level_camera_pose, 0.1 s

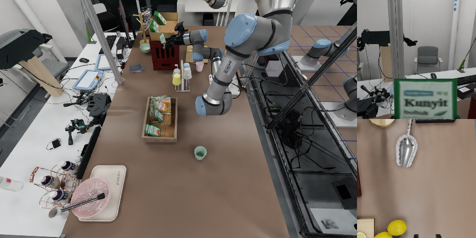R 22 583 1963, -4 100 9, 9 -8 99, 24. L -117 602 1111, -91 30 28, 30 0 95, 75. Camera 1013, -1 82 57, 100 1 0
R505646741496600509509492599024 L471650528409530528530500595075

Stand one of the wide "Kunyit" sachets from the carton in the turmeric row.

R505646741496600509509492599025 L473643533408527529530500595048
